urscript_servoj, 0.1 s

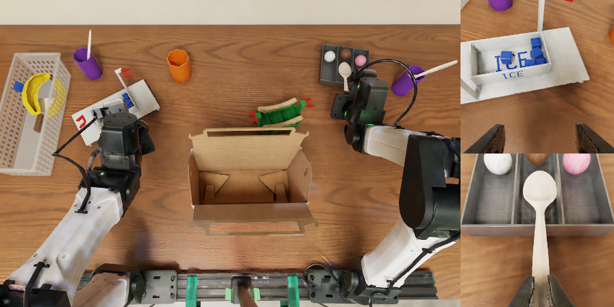R joints -3 113 54 20 4 3, 485 -298 43, 76 -13 -64, -16 -99 1, 10. L joints -7 75 34 0 -18 -18, 354 269 121, 74 25 -63, 34 -94 3, 48. Camera 61 33 788, 33 -1 -94, 0 -100 1
servoj([-0.0487, 1.9698, 0.9340, 0.3570, 0.0782, 0.0516]) # right
rq_move(227) # right
servoj([-0.1204, 1.3049, 0.5939, 0.0020, -0.3195, -0.3114]) # left
rq_move(121) # left

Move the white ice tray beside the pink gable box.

rq_move(255) # right
servoj([-0.0391, 1.3030, 0.5688, -0.0406, -0.3508, -0.3469]) # left
rq_move(126) # left
